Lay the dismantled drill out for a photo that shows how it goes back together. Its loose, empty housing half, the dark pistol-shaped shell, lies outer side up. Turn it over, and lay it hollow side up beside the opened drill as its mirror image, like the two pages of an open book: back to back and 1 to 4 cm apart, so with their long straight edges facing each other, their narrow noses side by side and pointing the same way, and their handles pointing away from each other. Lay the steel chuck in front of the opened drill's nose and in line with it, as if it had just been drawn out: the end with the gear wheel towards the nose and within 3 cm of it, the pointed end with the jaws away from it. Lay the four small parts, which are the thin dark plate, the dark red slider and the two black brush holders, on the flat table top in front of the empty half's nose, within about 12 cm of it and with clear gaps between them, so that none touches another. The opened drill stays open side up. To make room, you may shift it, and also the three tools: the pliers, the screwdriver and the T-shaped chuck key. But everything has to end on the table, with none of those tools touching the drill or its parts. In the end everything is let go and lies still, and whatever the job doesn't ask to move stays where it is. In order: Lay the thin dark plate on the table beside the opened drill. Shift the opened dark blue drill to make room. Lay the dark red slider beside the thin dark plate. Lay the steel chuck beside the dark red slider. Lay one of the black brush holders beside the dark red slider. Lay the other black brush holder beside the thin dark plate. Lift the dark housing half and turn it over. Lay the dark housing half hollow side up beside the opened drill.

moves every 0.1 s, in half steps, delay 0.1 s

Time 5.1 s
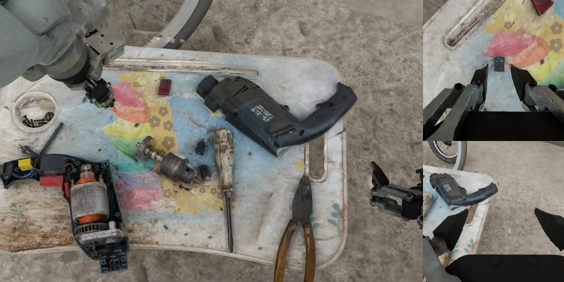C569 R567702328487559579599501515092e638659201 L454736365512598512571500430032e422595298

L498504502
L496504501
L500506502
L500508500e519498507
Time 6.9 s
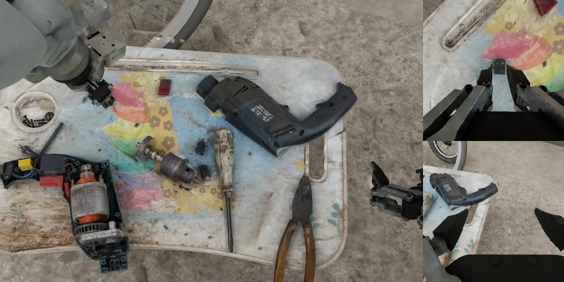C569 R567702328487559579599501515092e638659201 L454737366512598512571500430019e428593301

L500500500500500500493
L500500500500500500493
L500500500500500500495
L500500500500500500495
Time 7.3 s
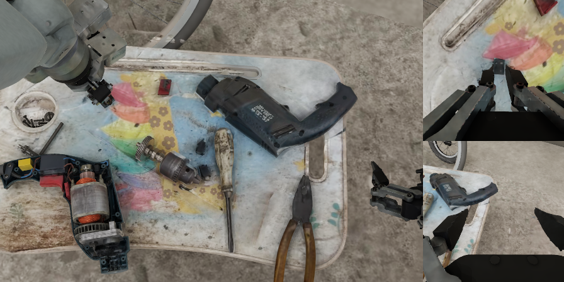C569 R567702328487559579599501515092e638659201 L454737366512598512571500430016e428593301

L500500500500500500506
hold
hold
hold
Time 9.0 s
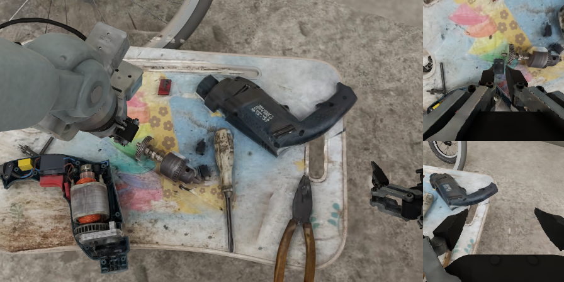C569 R567702328487559579599501515092e638659201 L465720340508598516588501453016e424571290

L528500444500482498500
L535500429500482500500
L525500450498490500500
L527500452498490498500
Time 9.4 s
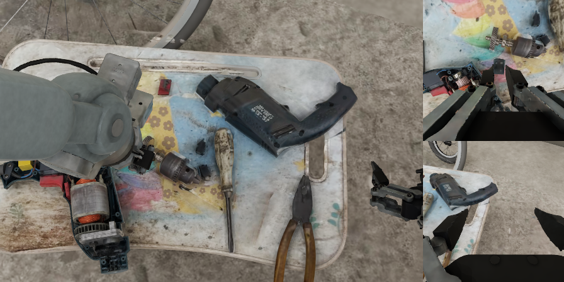C569 R567702328487559579599501515092e638659201 L470720329506598516593500464016e424570289

L528500446500482500500
L535502427498482500500e480522500
L525502454500490500500e470528499
L525512452498488498500
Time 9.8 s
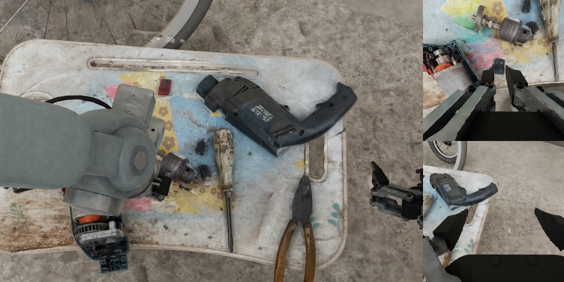C569 R567702328487559579599501515092e638659201 L475720319503598517597501475016e423572290

L528520446500484498500
L524520445498488500500e482548511
L517532462498494500500e474562512
L513540482500494498500
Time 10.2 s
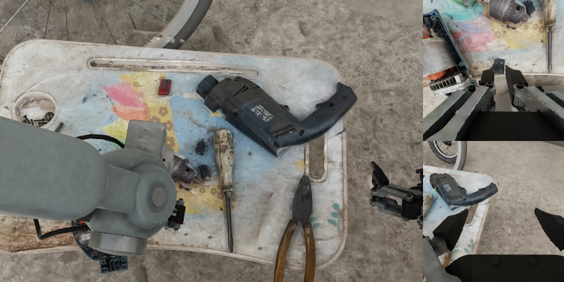C569 R567702328487559579599501515092e638659201 L479724310502598517599501484016e420580292

L506534487
L504528499e483544503
L502528502e476548500
L502526500
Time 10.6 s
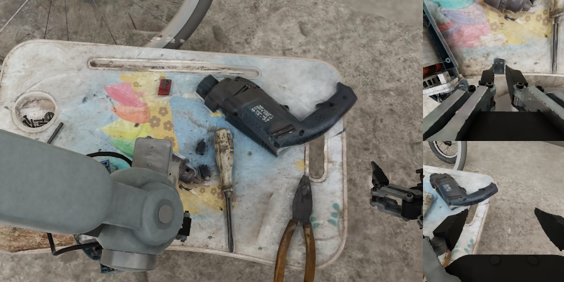C569 R567702328487559579599501515092e638659201 L480730308502598517599501486016e418589294

L502518502
L501514504
L502516502e485528495
L502516502e481532494
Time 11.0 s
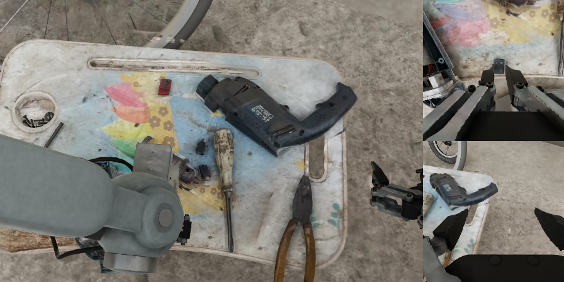C569 R567702328487559579599501515092e638659201 L481734308502598517599501486016e417594295

L500516502
L501512504
L499508504
L502502502e492508497
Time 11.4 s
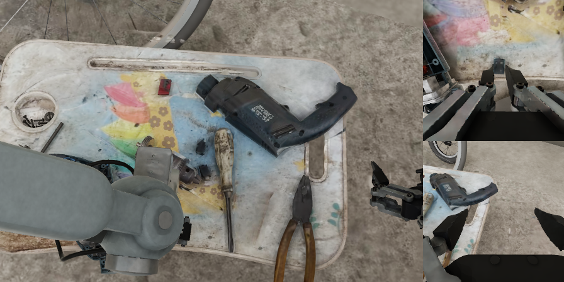C569 R567702328487559579599501515092e638659201 L480737308502599517599501486016e415598294

hold
hold
hold
hold
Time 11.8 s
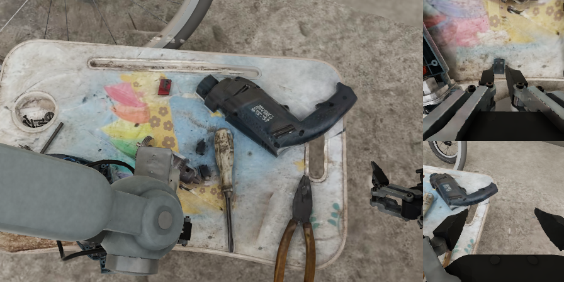C569 R567702328487559579599501515092e638659201 L481737308502598517599500486016e415599294

L500500500500500500514
L500500500500500500511
L500500500500500500508
hold
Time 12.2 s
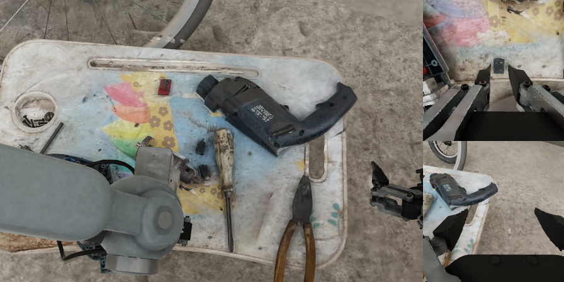C569 R567702328487559579599501515092e638659201 L481737308502598517599500486025e414599294

hold
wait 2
L500474500
L500446502
L484418509504492499500e442466449
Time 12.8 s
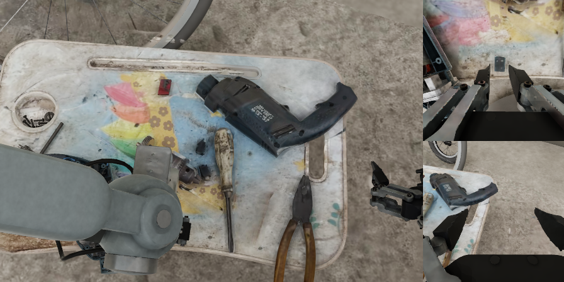C569 R567702328487559579599501515092e638659201 L480734308502599517599501486026e412597292

L463406512506486499500e420472425
L449434513511480498500
L442466518513478498500
L439486511510480500500
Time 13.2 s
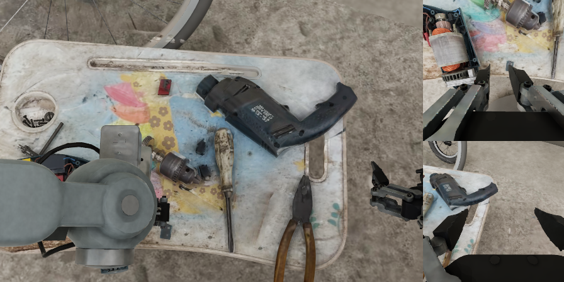C569 R567702328487559579599501515092e638659201 L472719311500597523600501497026e400593280

L445494514510480500500e455520447
L451500512508482499500e461526454
L460504507506484499500
L468502507506488501500
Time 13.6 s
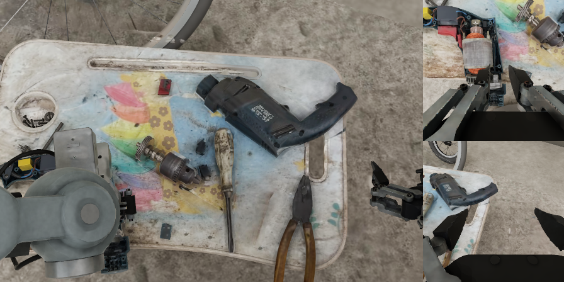C569 R567702328487559579599501515092e638659201 L461718314496595529599500511026e392595270

L473502505504490501500
L483500503502494500500
L487504504
L489508506502496500500
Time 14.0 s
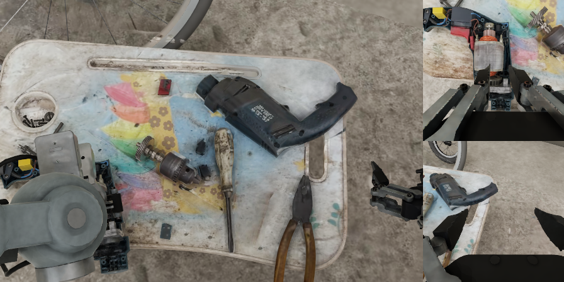C569 R567702328487559579599501515092e638659201 L456719315494595531599500517026e389596267

L489512504e493514493
L489512502502496498500e493514493
L487510504502494500500
L489510504
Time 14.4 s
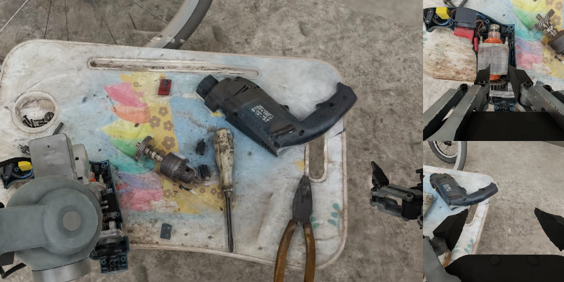C569 R567702328487559579599501515092e638659201 L454720315494594532598500519026e388598266

L496508501
hold
hold
hold
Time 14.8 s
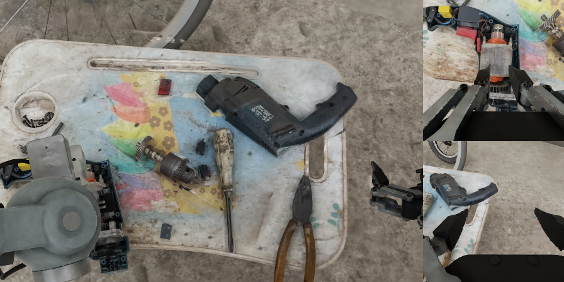C569 R567702328487559579599501515092e638659201 L453722316493594533598501521026e388598266

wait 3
L498506502502500498540
L498512502502502498540
L496510499500502500540
L498510502500502500540
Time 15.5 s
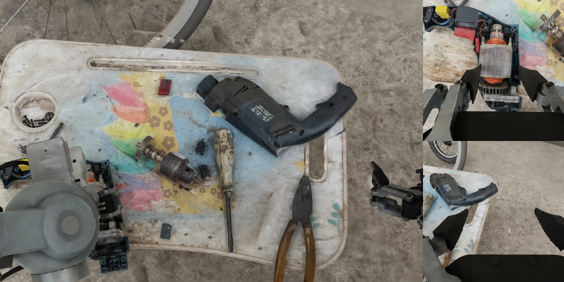C569 R567702328487559579599501515092e638659201 L453723316494594534598500520059e388599266

L498512502500502500528
L496510499500500502517
L498510500500502500506
L498512502
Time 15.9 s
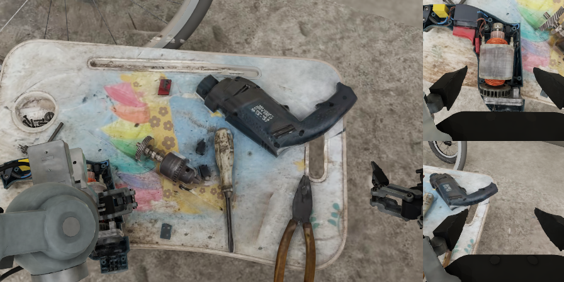C569 R567702328487559579599501515092e638659201 L453725316494594534598500518092e389600267

L496510499
L498510502
L499512504
L500510502
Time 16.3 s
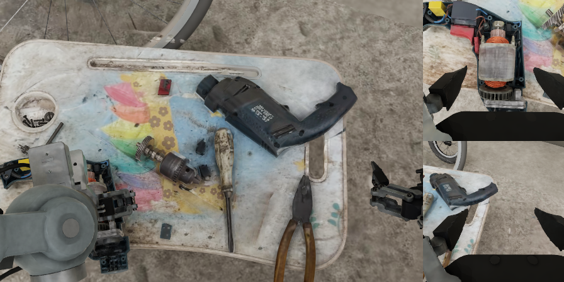C569 R567702328487559579599501515092e638659201 L452727316494594534598499518092e389600267

L500510502
L499512504
L497508504
L499508504
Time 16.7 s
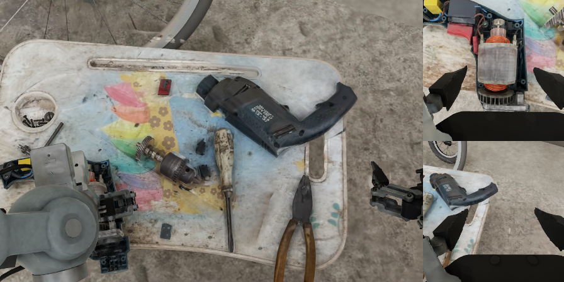C569 R567702328487559579599501515092e638659201 L452729317494594534598499518092e390601269

L501512504
L499510504
L499508504e498512500
L499510504e498514500
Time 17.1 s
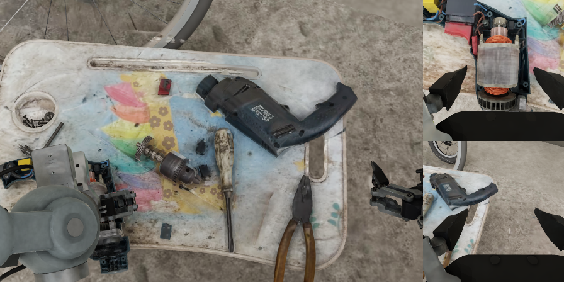C569 R567702328487559579599501515092e638659201 L452731318494594534598499518092e390602270

L498508502
L497508504
L499512506
L499508504
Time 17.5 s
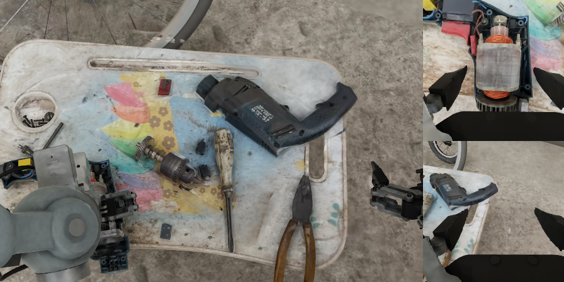C569 R567702328487559579599501515092e638659201 L452733318494594534598500518092e390604270

L499508504
L501510504
L501512504
L501510504
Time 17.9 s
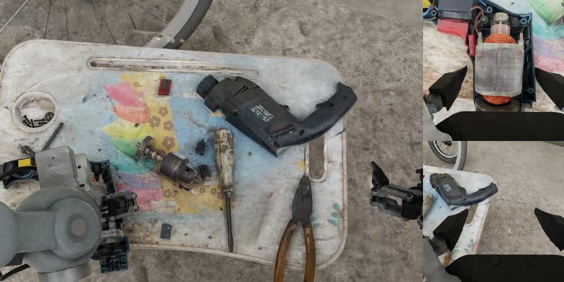C569 R567702328487559579599501515092e638659201 L452736318494594534598500518092e391605272

L500504502
hold
hold
hold
L500498500500502500460
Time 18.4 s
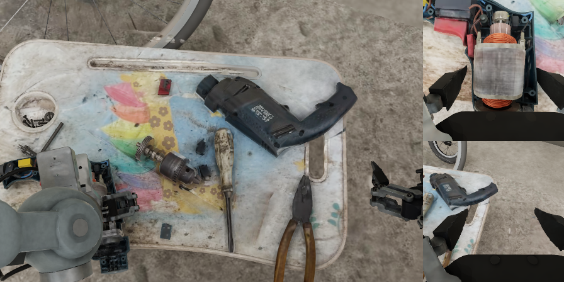C569 R567702328487559579599501515092e638659201 L452737319494594534598500518092e392606272

L500498500500502500460
L500500500500500500460
L496502499500498502460
L496500499500498502460
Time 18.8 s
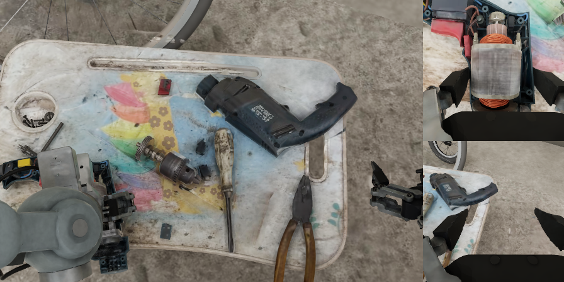C569 R567702328487559579599501515092e638659201 L452736319495594534599499517080e392605272

L496500499500500502460
L496502499
L496500499
L496500499
L496500499
L496500499
L496502499
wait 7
L498476502
L498450502
L511432541503508496490
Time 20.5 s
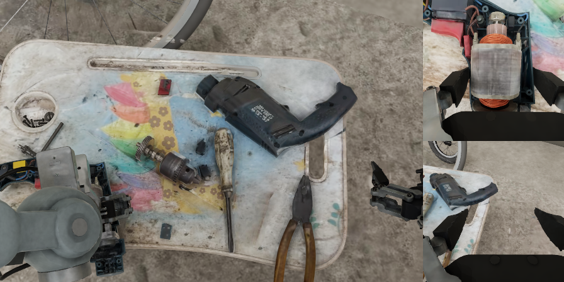C569 R567702328487559579599501515092e638659201 L451736318493594533599501517080e392605272

L527426576505520495490
L521446595507520497490e500488498
L520468595507518497490e506500511
L518484582505518497490
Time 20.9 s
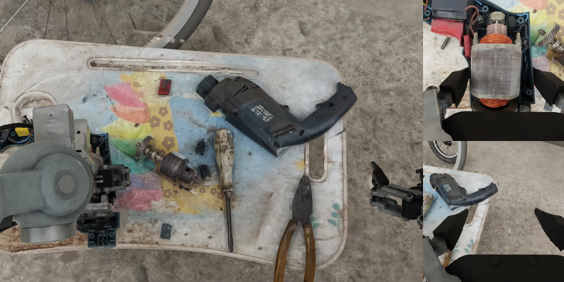C569 R567702328487559579599501515092e638659201 L452726327496595532600502507080e390600269

L518486582505518497490
L517484586505518497490
L517482584505518497490
L515488584504518499490e518510526
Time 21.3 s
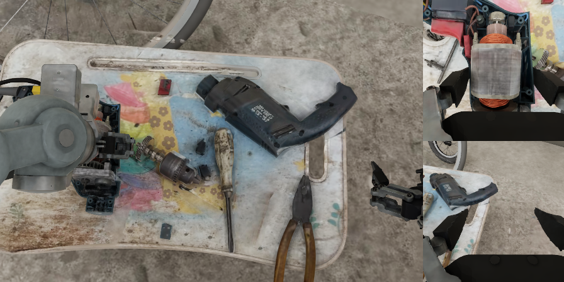C569 R567702328487559579599501515092e638659201 L454726340502595532600500494080e394599274

L517494586504518499490e521516528
L516494570505512497490
L512502555507508497490
L514514545505508497490
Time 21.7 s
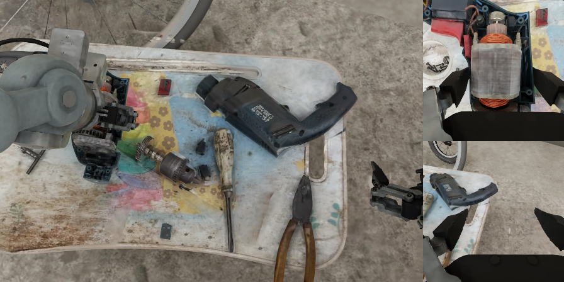C569 R567702328487559579599501515092e638659201 L455727353505595532598501482080e398602279

L516512535503508496490
L512508526
L509508518
L512508512e512498512
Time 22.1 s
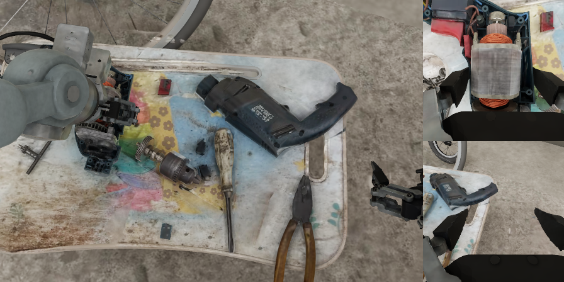C569 R567702328487559579599501515092e638659201 L455733358507595532598501478080e401604283

L514504513e512496512
L514496515
L513496517
L514500513
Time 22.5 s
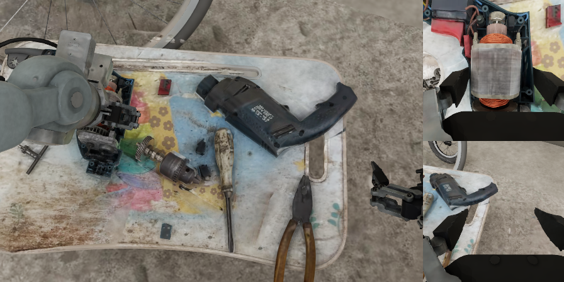C569 R567702328487559579599501515092e638659201 L455736358507595532598501478080e402605285

L514502513
L513500508
L500500500500500500490
L500500500
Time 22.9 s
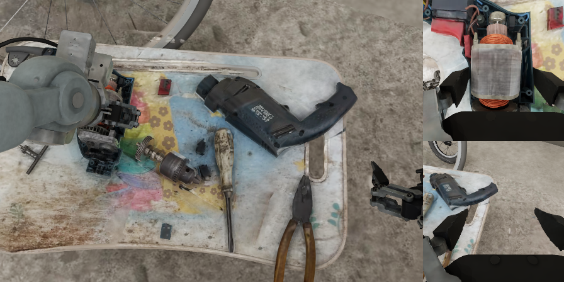C569 R567702328487559579599501515092e638659201 L455736359507594533598501478080e403605285

hold
hold
L501500496500500500514
L501500496500500500511
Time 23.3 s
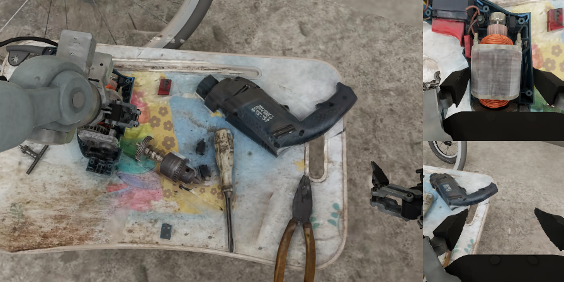C569 R567702328487559579599501515092e638659201 L455736359506594533598501478080e403605285

L502500498498500500509
L508498499
L508496501
L510496500
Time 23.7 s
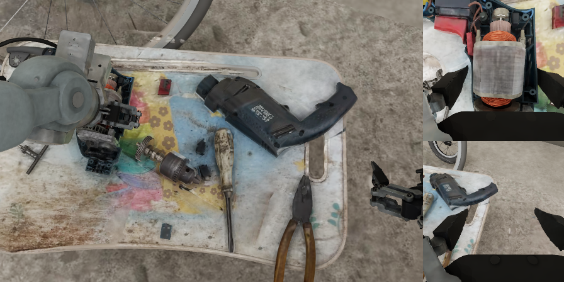C569 R567702328487559579599501515092e638659201 L454737359505595532598502478089e403605285

L510496500
L510472502
L510446502
L530424514498500498500
L551418521494498497500
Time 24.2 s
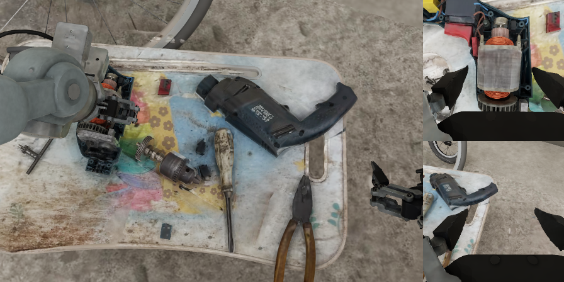C569 R567702328487559579599501515092e638659201 L454732359505595532598502478089e402603284

L571442533492498499500
L573470537490498500500
L565488532490498500500
L555498532492496499500
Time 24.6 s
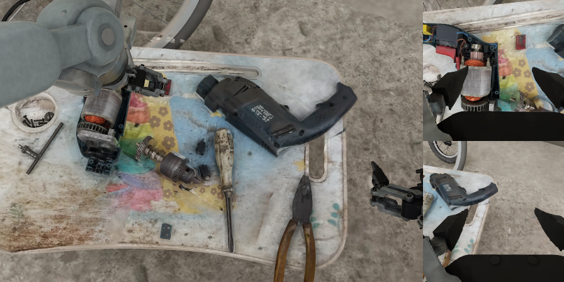C569 R567702328487559579599501515092e638659201 L466722364504597524598501481089e411598291

L548506527492496499500e564496540
L544508524492496499500e561494535
L535504522494498501500
L527504517
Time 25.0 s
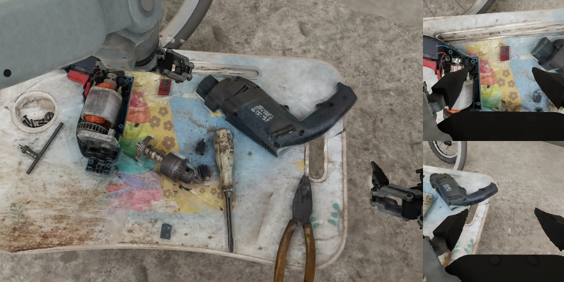C569 R567702328487559579599501515092e638659201 L475723369503598518599500483089e422598299

L519510507
L512514502
L510514500
L512512500
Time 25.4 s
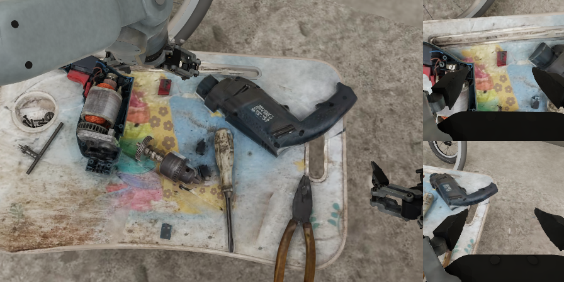C569 R567702328487559579599501515092e638659201 L477725370502598517599501484089e426600301

L512514500
L510514500
L508510499498500498500e513498506
L508504499e511494504
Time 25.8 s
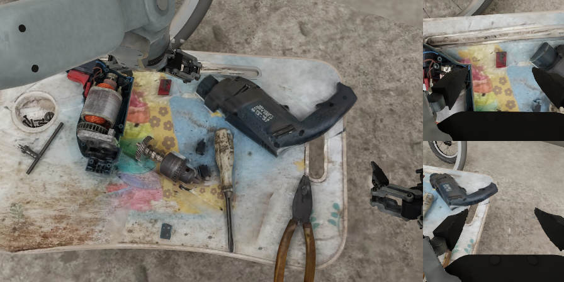C569 R567702328487559579599501515092e638659201 L477728371502598517599501484089e427601301

L510496502
L510496502
L510496500
L510496500
L510496500
L510498500
L510498500
L508498499
L508498499
L508498499
L506498499
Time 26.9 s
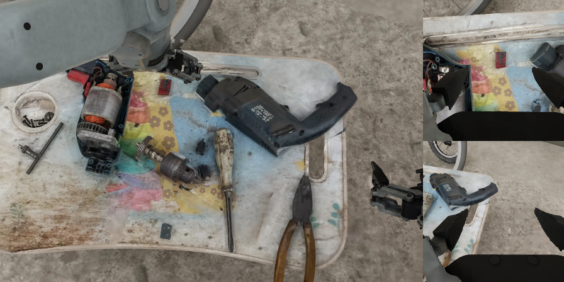C569 R567702328487559579599501515092e638659201 L478729371502599517599501484089e428601302

L504498499
hold
hold
hold
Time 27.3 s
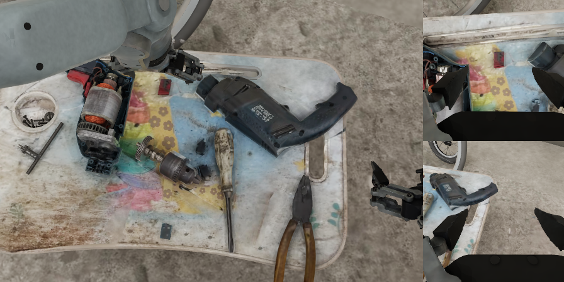C569 R567702328487559579599501515092e638659201 L478728370503599517599500484089e428601302

hold
L502506502500498500460
L502512502500496500460
L498512500500498500460
L496514499500498500472
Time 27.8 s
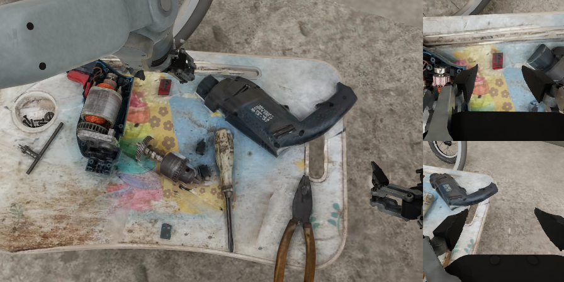C569 R567702328487559579599501515092e638659201 L479729371503599517599500485057e429601302

L496516501500498500485
L496514501500498502493
L498514502500498502500
L498516502500496500500
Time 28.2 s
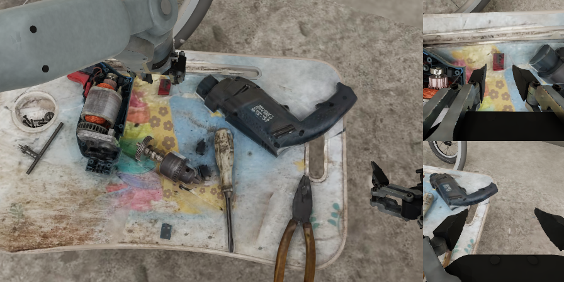C569 R567702328487559579599501515092e638659201 L479732371503598517599500486037e429603303

L496516499
L498514500
L500514502
L500512502
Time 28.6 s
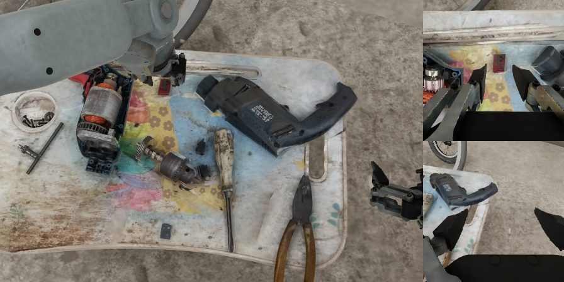C569 R567702328487559579599501515092e638659201 L479734371503598517599499488037e430604303

L498512502
L496516501
L498514500
L496510499
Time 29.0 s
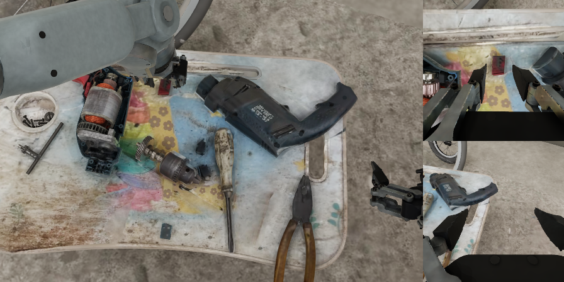C569 R567702328487559579599501515092e638659201 L479736371503598517599499488037e430606303

L498508502
L496510499
L496510499
L496508499
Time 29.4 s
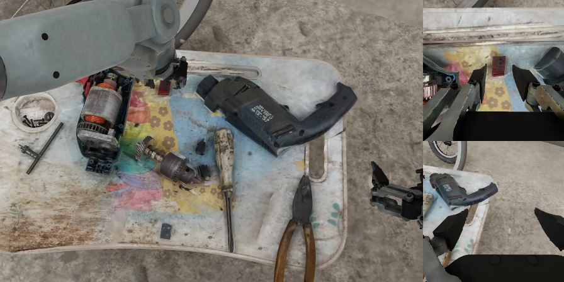C569 R567702328487559579599501515092e638659201 L479737371503598517599499488037e431607304

L496506499
L498506498
L500500500
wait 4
L498500500500500500495
L498500500500500500495
L498500500500500500492
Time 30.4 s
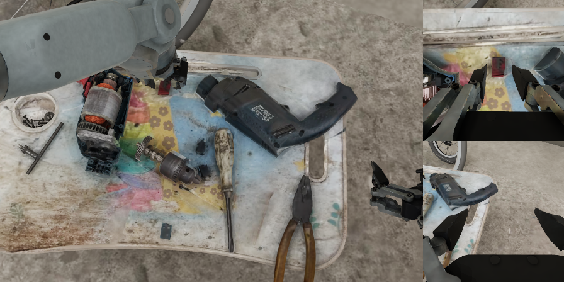C569 R567702328487559579599501515092e638659201 L479737372503598517599499488035e431607304

L498500500500500500492
L498500500500500500492
L500500500500500500492
L500500500500500500492
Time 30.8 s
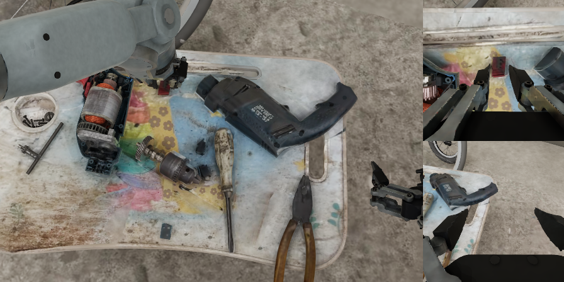C569 R567702328487559579599501515092e638659201 L479737372503598517599499488027e431607304

L500500500500500500492
L500500500500500500492
L500500500500500500492
L500500500500500500492
